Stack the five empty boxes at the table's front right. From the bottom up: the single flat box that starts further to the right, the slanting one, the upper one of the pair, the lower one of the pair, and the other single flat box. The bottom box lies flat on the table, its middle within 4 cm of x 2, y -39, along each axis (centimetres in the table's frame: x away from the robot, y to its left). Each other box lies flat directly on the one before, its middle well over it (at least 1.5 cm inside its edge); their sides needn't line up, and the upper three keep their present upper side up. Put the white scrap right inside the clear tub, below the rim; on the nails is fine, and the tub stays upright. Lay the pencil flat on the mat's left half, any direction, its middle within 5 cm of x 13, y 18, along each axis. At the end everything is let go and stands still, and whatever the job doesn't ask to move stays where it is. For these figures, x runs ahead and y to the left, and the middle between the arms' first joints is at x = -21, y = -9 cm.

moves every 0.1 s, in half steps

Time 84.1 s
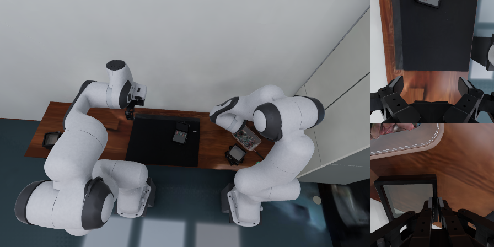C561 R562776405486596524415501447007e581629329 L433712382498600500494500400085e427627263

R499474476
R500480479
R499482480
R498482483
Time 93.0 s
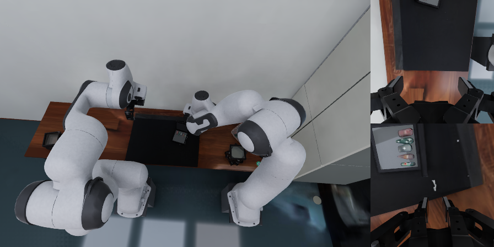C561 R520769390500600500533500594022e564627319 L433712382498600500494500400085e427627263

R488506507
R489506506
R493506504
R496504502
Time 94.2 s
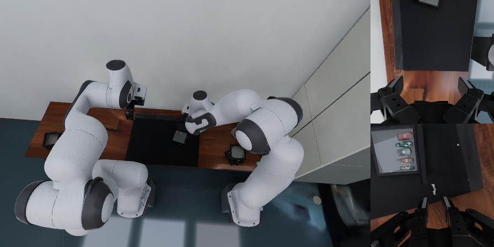C561 R518770391500600500532500595022e563627321 L433712382498600500494500400085e427627263

R501498497
R501498497
R501498497
R501498497
R504498498
R504498498
R502498499
hold
R502514499500496500500
R502532499500492500500
R500536500500490500500
R501548502499490503500
R498552505502488504500
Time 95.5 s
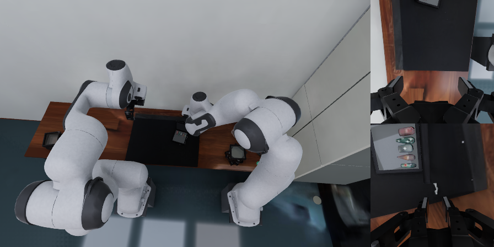C561 R518773390501600499530501596022e563628322 L433712382498600500494500400085e427627263

R497552508502488504500
R497548508502490504500
R496544509502490504500
R494536510502492504500
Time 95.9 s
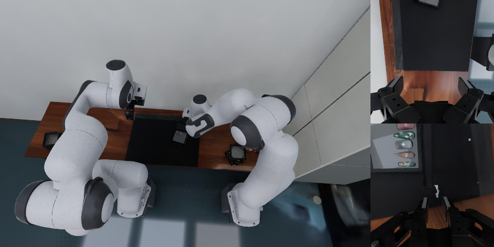C561 R519778389501600498527501596022e561631326 L433712382498600500494500400085e427627263

R495534512504492503500
R493534513504494503500
R493534513504494503500
R493530513502494504500
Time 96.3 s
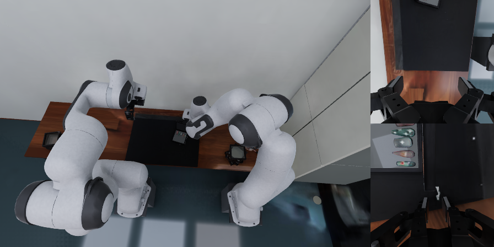C561 R519781389501600499526501597022e560632327 L433712382498600500494500400085e427627263

R493526513
R492522515
R492520515
R492518515
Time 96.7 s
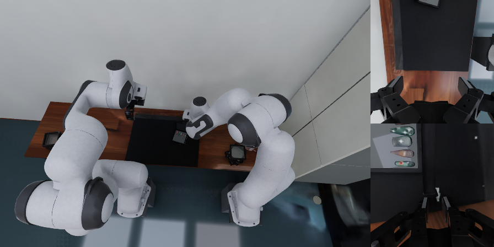C561 R519782389501600498525501597022e559633328 L433712382498600500494500400085e427627263

R493520513
R493520513
R493520513
R493520513
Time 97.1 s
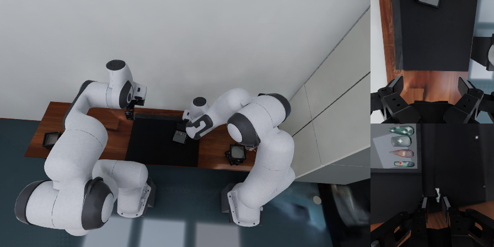C561 R519783389501600498525501597022e559633329 L433712382498600500494500400085e427627263

R493520513
R493520513
R493520513
R493520513
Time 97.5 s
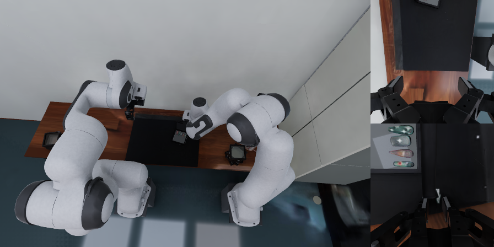C561 R519784389501600498525502597022e559633329 L433712382498600500494500400085e427627263

R493520513
R493520513504496503478
R493520513504496503478
R493520513504496503482
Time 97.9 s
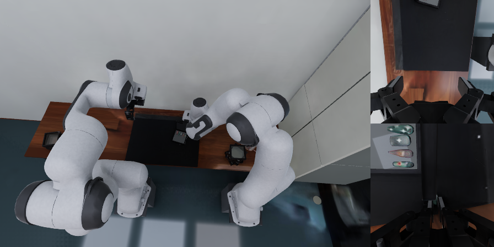C561 R519784389501600498525501597008e559634330 L433712382498600500494500400085e427627263

R493518513504498503492
R493518513504498503493
R493518513504498503493
R495518512504498503493
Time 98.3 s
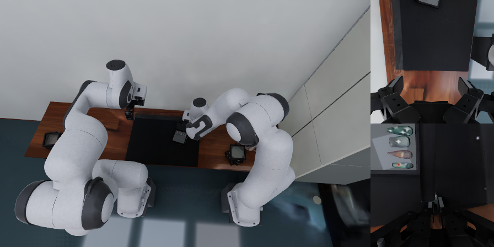C561 R519784390500600499525501597007e559634330 L433712382498600500494500400085e427627263

R497518511
R497518508
R497518508
R497518508
R497518508
R497516508
R497516508
R497514508
R500500500500500500493
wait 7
R504480500
R511462499
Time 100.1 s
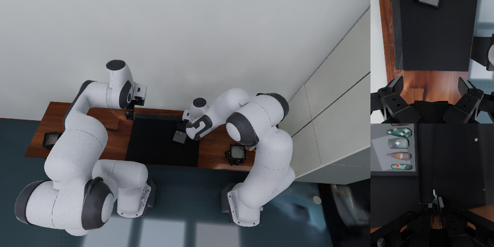C561 R518784390500600500525500597007e559633330 L433712382498600500494500400085e427627263

R530436498500504500493
R551412494500508500493
R592396486500518500493
R625390475498524501493
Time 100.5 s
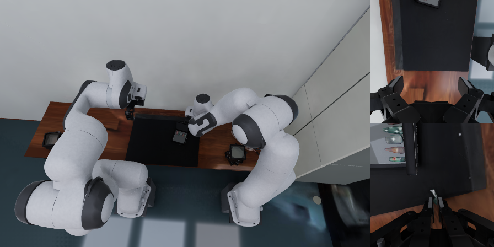C561 R524776392500600501530499596007e564629324 L433712382498600500494500400085e427627263

R655406464498532501493
R672424453498534501493
R680448446498536501493
R679466442496536502493
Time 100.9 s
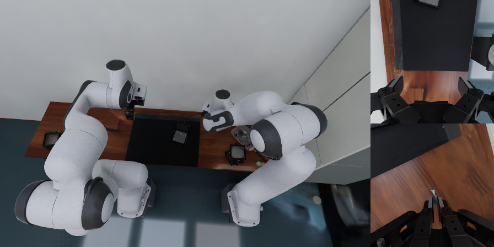C561 R549766390501600500546499589007e575623313 L433712382498600500494500400085e427627263

R677478441496536502493
R673482443499536503493
R664488447499534503493
R656492452501532502493
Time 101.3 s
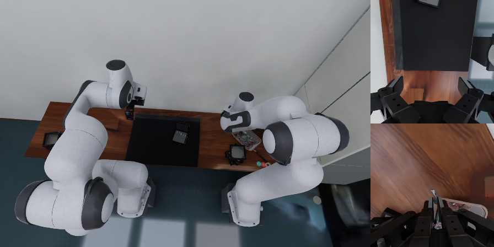C561 R572766385500600499561501579007e582620306 L433712382498600500494500400085e427627263

R627510458503526501493
R603526464503518501493
R570548470503510501493
R550566476
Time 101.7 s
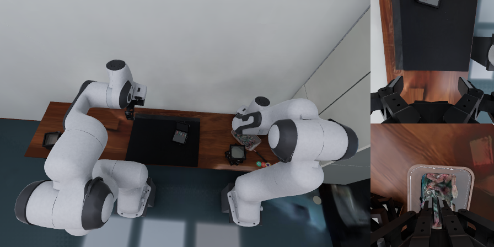C561 R591769380500600500571500571007e586620305 L433712382498600500494500400085e427627263

R532568483
R520564487
R513544491
R507526496
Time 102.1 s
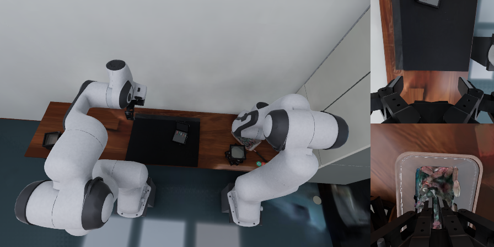C561 R595777378500600500571500570007e585622314 L433712382498600500494500400085e427627263

R502510499
hold
hold
hold
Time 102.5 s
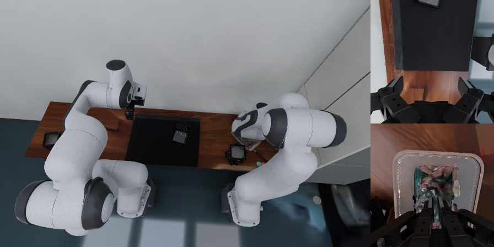C561 R595777379500600500571500570007e585623315 L433712382498600500494500400085e427627263

hold
hold
hold
hold
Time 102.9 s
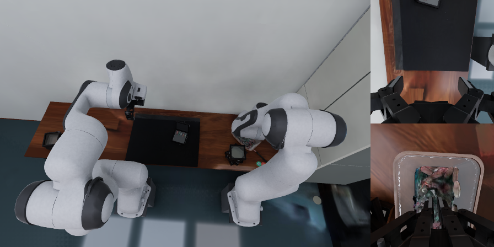C561 R595777379500600500571500570007e585623315 L433712382498600500494500400085e427627263

hold
hold
hold
R502500499500502500515 L478500498
R502498499500502500515 L457500496
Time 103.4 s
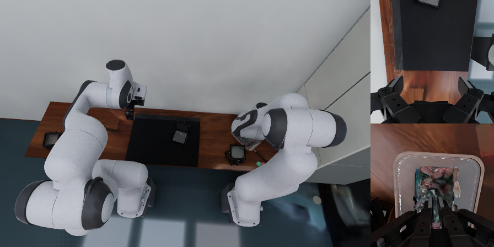C561 R595777379499600500571500570012e585623315 L433712382498600500495500400085e427627263

R502492499500502500515 L423500491
R502488499500502500505 L396500487
R501468497 L380500482
R501448497 L376502479
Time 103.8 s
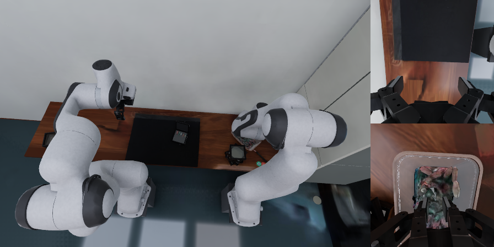C561 R595777379500600500571500571022e585622313 L419712382499600501496501400085e427628262

R514416479495502498500 L377502477
R527390461489504497500 L381502477
R556400425483508493504 L382502478
R579420397478512489500 L382500483
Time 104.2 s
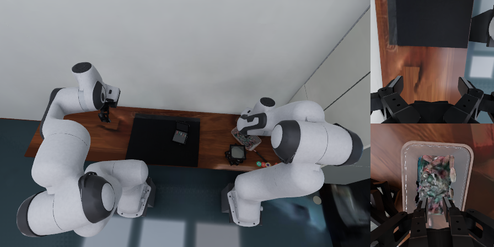C561 R597768376501600495571503571024e588620302 L404712379499600500496500400085e428628261

R590460376475512486506 L384498486
R592492366473512487500 L387498492
R575516381476512488500 L406498497
R562528399478510489500 L425500503
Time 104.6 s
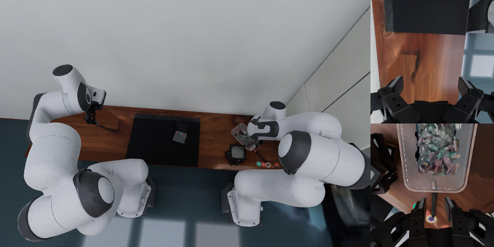C561 R612765358506598481575508566030e590619291 L387712375499600501496501400085e428628262

R545528427484508490500 L450502508
R535524446486506491500 L467504511
R523516467491504491500 L479504511
R517508480495504494500 L482504509
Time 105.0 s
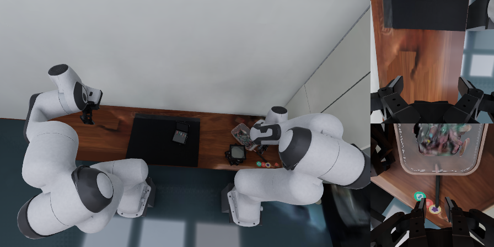C561 R616768351508597476576510564030e590619292 L384712375500600501496501400085e427627264

R512504489497504495500 L482502509
R510500493497502495500 L482502509
R510500493497502495500 L486502507
R510500493497502495500 L488502504
